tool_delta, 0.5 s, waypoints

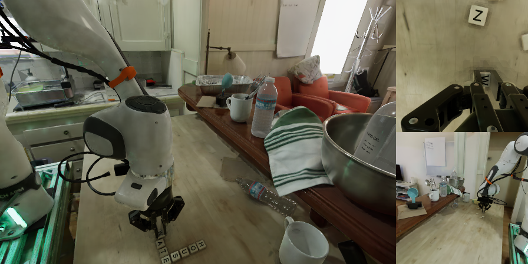R -86 456 326, 1 100 -1, 90 0 43, 17. Camera 477, 1 46 89, 100 -3 0

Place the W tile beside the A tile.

R503494505500501499483
